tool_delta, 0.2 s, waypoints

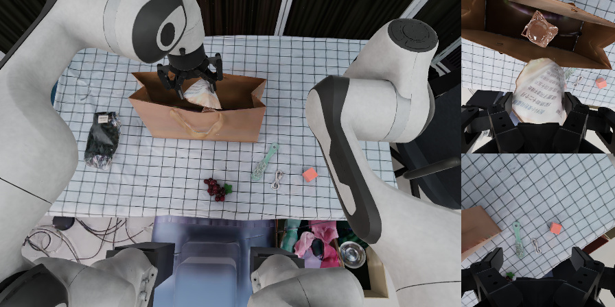R 256 667 266, 0 100 0, 78 0 -63, 85. L -81 603 315, 7 98 -18, 98 -4 18, 64. Camera 1026, 0 97 26, 100 0 0

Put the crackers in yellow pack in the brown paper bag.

R500500500500500500499 L548515494514507478490
